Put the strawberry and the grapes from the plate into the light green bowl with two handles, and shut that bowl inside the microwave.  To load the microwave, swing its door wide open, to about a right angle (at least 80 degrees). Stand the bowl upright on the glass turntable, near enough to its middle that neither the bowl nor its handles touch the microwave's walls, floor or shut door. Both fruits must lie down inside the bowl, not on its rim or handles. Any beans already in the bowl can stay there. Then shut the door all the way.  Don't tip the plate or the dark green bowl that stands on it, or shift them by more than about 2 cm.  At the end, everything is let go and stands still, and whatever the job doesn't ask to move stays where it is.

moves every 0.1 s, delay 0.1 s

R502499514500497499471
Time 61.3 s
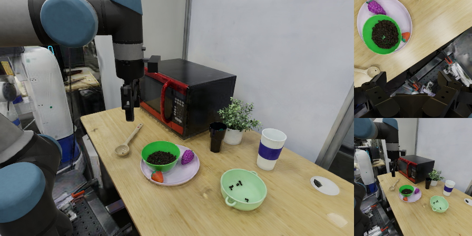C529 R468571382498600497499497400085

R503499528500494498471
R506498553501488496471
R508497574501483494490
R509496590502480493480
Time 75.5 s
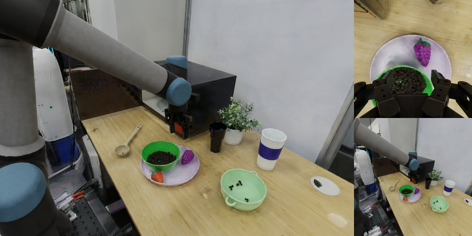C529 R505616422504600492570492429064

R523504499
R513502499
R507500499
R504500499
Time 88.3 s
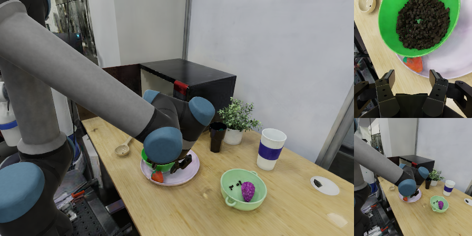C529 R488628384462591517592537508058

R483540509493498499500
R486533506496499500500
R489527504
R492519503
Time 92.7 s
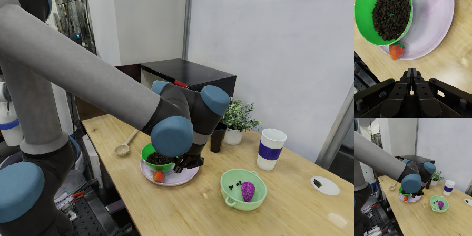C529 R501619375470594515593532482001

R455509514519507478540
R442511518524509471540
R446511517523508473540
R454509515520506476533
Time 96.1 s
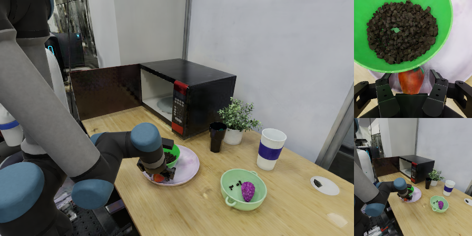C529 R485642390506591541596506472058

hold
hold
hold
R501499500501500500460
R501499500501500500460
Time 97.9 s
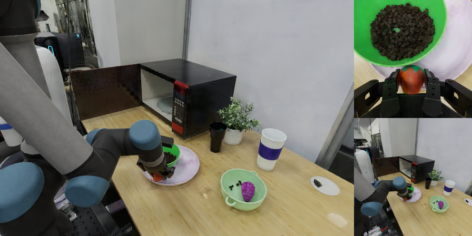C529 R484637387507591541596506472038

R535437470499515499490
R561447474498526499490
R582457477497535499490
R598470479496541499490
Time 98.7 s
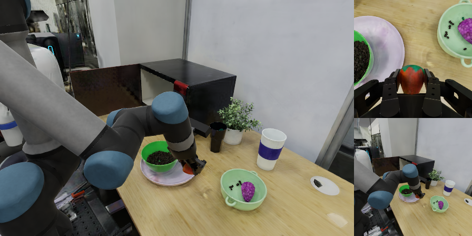C529 R516617374524593529572503431038

R605502484497544500490
R583503488497534500490
R563504492498526500490
R540503495499516500490
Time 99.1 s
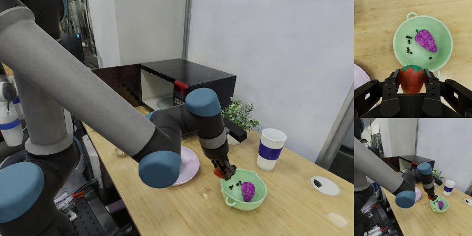C529 R540617369532593516543501410038

R523502498499509500490
R513502500500504500490
R506501501
R504501501
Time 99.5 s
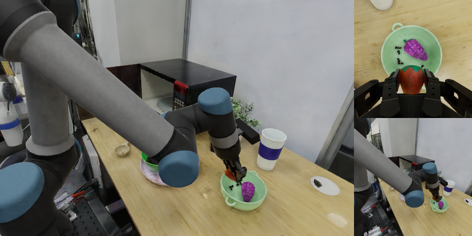C529 R548617368534593512533500406038

R502501501
R501501501
hold
hold
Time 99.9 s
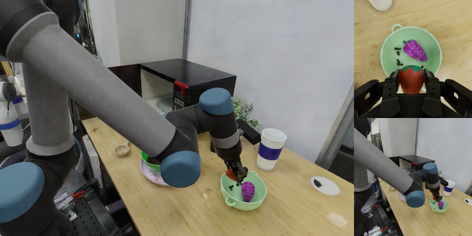C529 R548618368534593512533500406038

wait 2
R503511501
R505523502
R508534503
R509541503
R508542503
R507541503
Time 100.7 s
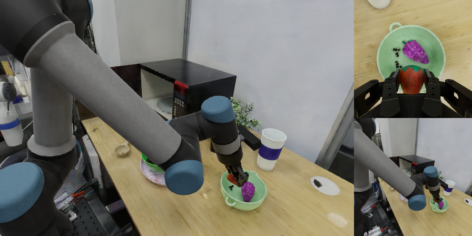C529 R550624369534593513533500406038

R505539502
R505537502
R503531501
R502525501
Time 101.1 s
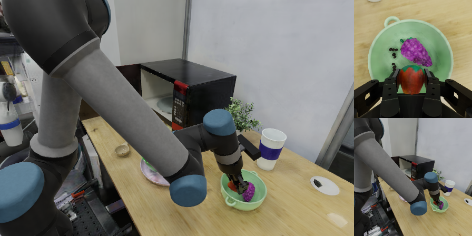C529 R552633370534593513533501406038

R501517501
R500511500
R499507500
R499504499
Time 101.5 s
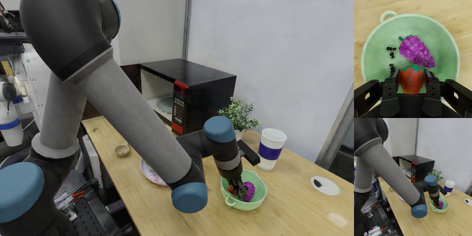C529 R553638370534593513533501406038

R499502499
R499501499
hold
hold
R499501500499500500514
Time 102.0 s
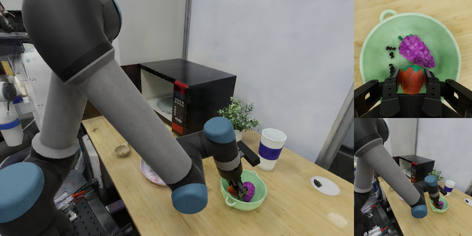C529 R553638370534593513533500406038

R499501500500500500514
R499500500500500500514
R500500500500500500514
R500500500500500500514
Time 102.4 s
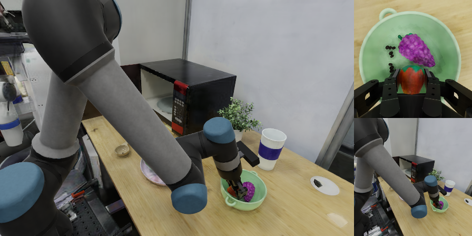C529 R553639370534593512533500406044

hold
R498485499
R496471498
R491452499500498498500
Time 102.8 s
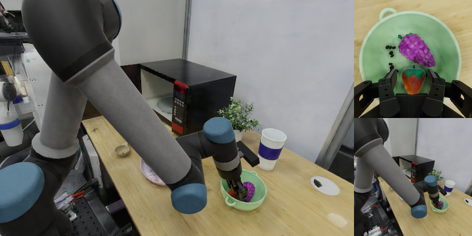C529 R552638370534593512533500406052

R488438499500497496500
R483440507504486485480
R479446515507476475480
R477462522513469465480
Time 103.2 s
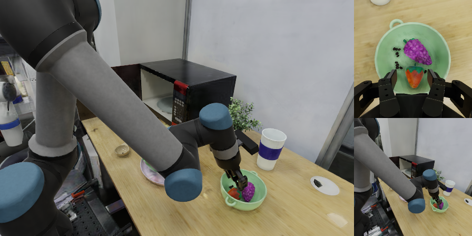C529 R550626370537592514537500407052

R476476526517464458490
R478487525520466458489
R479494523521469459500
R483497517518476469500
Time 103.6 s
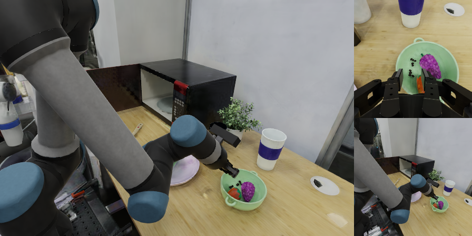C529 R545620376556574538560496420032

R487499511513483477500
R491499506508490486500
R495499503505495492500
R497500501502497496500
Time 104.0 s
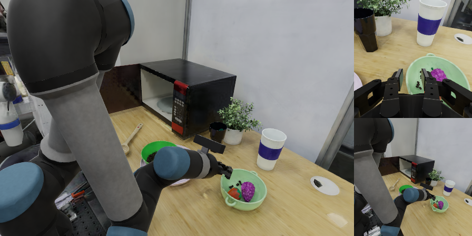C529 R542620380562555556571490430032

hold
hold
hold
hold
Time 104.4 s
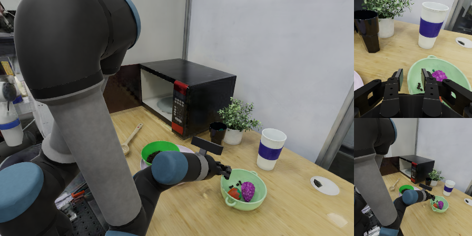C529 R541620380563553558572489432032

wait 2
R506510508
R512521516
R516531520
R518538523
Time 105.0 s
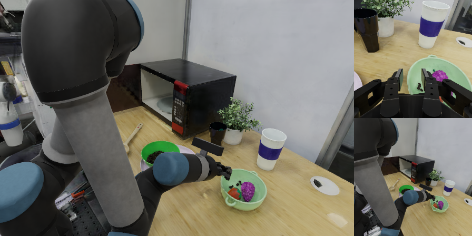C529 R542622381563553558572489432032

R517540519
R514540516
R511534511
R508529508
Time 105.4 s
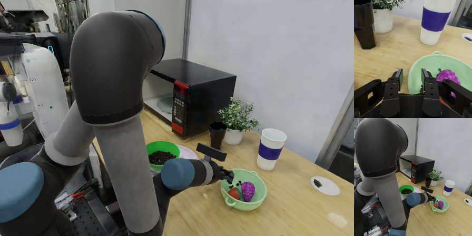C529 R546631386562553558572489432032

R506520505
R504512503
R502507502
R501503502
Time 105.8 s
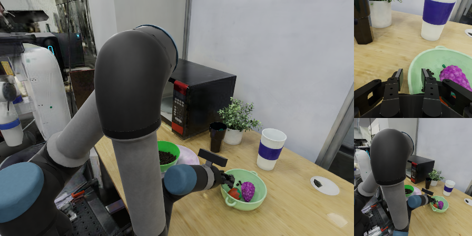C529 R548636387563553558572489431032

R501501502
hold
hold
hold
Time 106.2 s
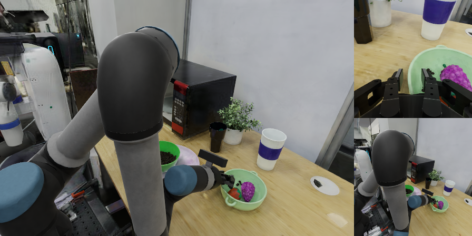C529 R548637387563553558572489432032

hold
hold
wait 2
R500500499500500500468
R500500499500500500468
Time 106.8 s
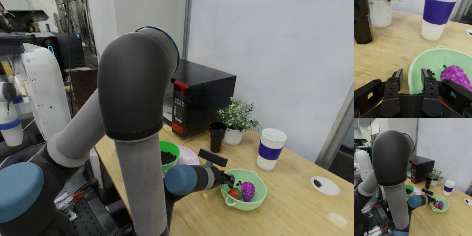C529 R548637387563553558572489432032

R500500499500500500468
hold
R499500500500500500478
R499500500500500501490
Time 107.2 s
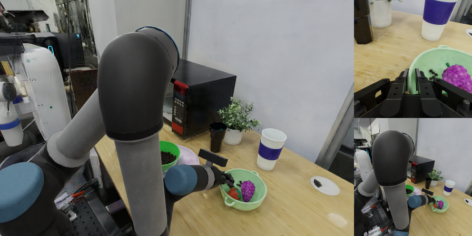C529 R548637387563553558572489432011

R499500500500501501490
R499500500501501501490
R499488500
R498475501
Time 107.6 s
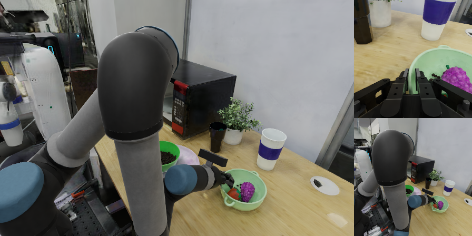C529 R548637387563553557572489431011

R490462506
R482451512
R465446523
R451444532500501500490
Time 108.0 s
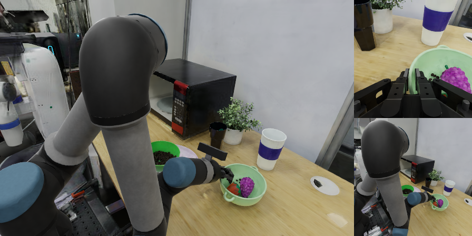C529 R546629388563553558572490431010

R439447540
R431451545500502499490
R425459549
R421465551
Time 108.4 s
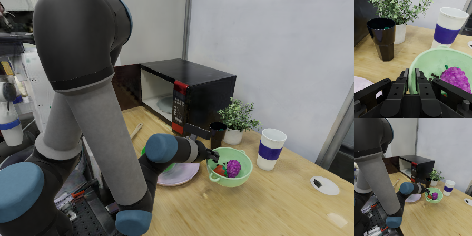C529 R534617397563553557571490430010

R419474552500502499490
R417480553
R416486554500502500490
R415490554500502500490
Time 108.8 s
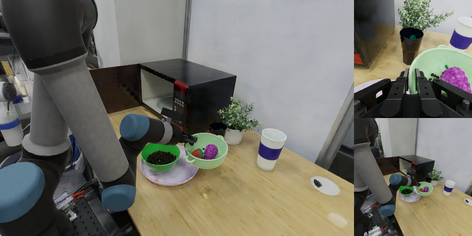C529 R515610410564553556570490429010

R415492555500503500490
R416494555
R417495557
R419496559500502499490
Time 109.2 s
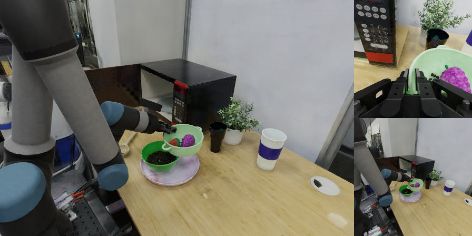C529 R495609424565553554569490428010

R421497562
R423498565501502499490
R425500568
R427501571
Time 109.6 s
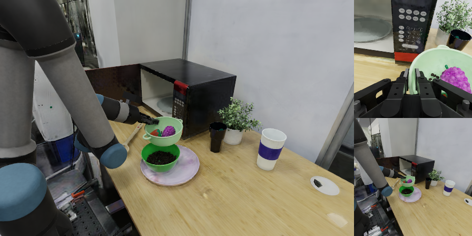C529 R477608439566553553568490427010

R429503573500502500490
R431504575
R433505577
R434506578
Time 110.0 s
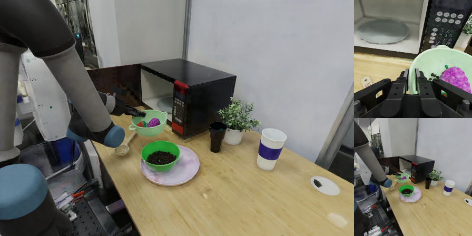C529 R460609457567553553567490426010

R436507580500501499490
R438507581
R448508584501502499490
R458508586
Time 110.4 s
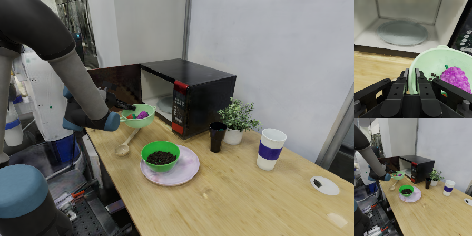C529 R446611476567553552566489426010

R476508584
R492509582501501499490
R509508577502500498490
R521508572
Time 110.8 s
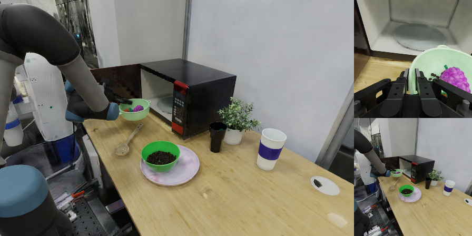C529 R439613497568552552565490425010

R522507557
R521505543
R515504527
R509503516
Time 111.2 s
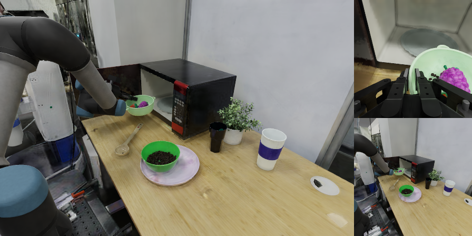C529 R444614511569550553565490425010

R505502508
R503501504
R502501502
R502501501
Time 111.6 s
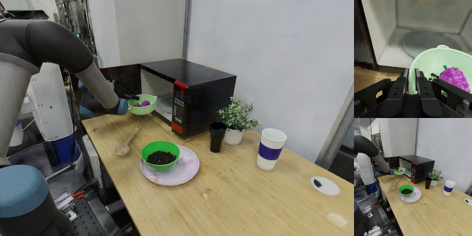C529 R445615514569550553565490425010

hold
hold
hold
hold
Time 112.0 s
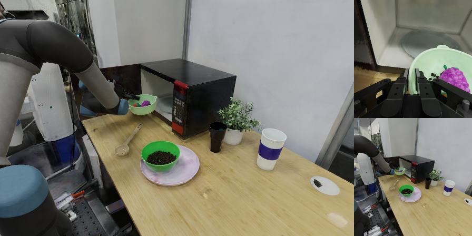C529 R446615514569550552565490425010

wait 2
R511501509
R522502518501500499490
R536503529
R546504538
R553504543
R557505546
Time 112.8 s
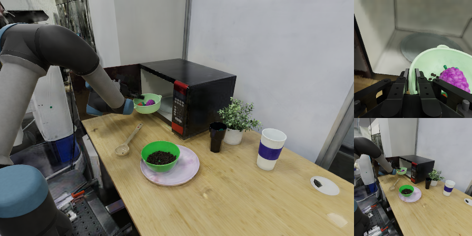C529 R453616520569549553565490425010

R554505542
R550505539
R545506534
R541506532
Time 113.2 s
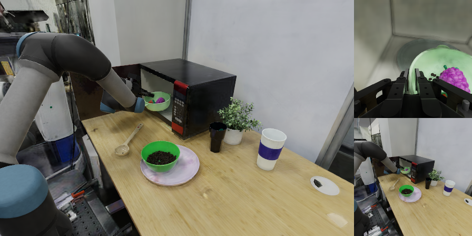C529 R466617530569549553565490425010

R539507530
R537507529
R534507526
R531508524
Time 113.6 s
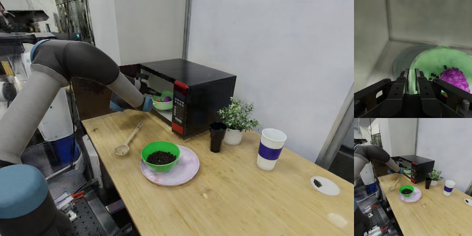C529 R476618538569549553565490425010

R528508522499500501490
R526509520498500502490
R524509519498500502490
R522509517497500503490
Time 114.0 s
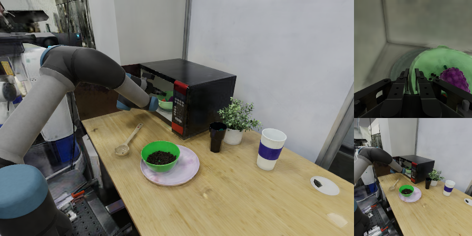C529 R483620543569550553565490425010

R520508515497500503490
R518508514497500503490
R513508511497500503490
R510507508
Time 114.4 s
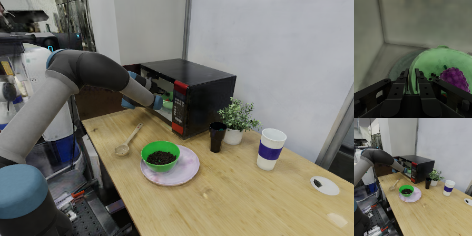C529 R488622547568553551565489425010

R506507505
R503507503
R502505501
R501504501
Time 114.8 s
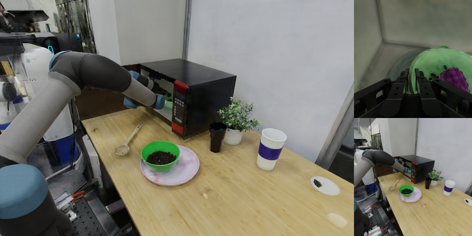C529 R490624548567555551565489425010

R500502500
hold
hold
hold
R500501500500500500526
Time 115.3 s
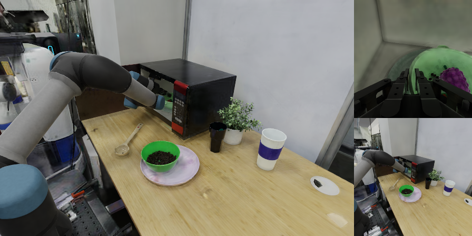C529 R490624548567555550565489425010

R500501500500500500526
R500501500500500500526
R500500500500500500526
R500500500500500500521
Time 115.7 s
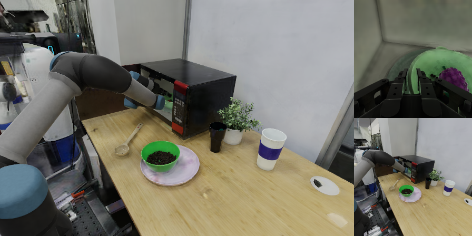C529 R490625548567555550565489425022

R500500500500500500507
R494493496504500497500
R488486492509499495500
R482480488512499492500
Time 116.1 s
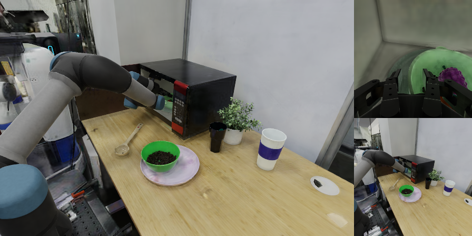C529 R490624548567554551565490425036

R477475486515498491500
R471473480514499492500
R466472475512499493500
R453474464508499497500
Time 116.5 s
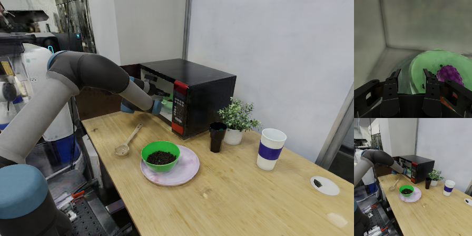C529 R485621545570544557565493425036

R442475454505500501500
R433476445502500504500
R427476439500500506500
R424470438498500508500
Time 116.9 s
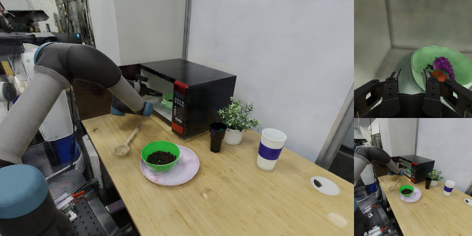C529 R473616535570541559566497425036

R423465438496501510500
R424451443491502514464
R425438448487502518464
R428426454482503522464
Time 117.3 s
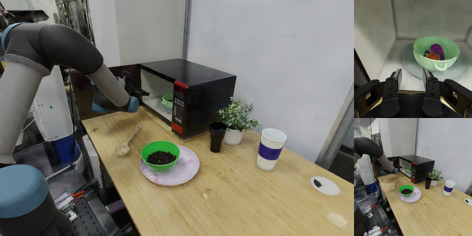C529 R455609521566549557565500424036

R430417458480503524490
R432412460478504526473
R432409461477504527488
R428410469478504527500
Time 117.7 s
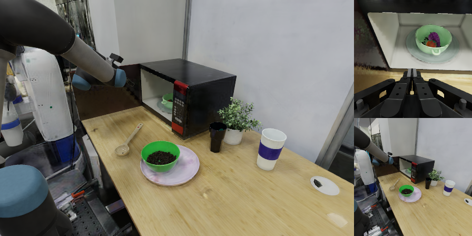C529 R438591512556569546563500423001

R423412476478504527500
R416427496480503525500
R410441514482502522499
R407459533486501519499
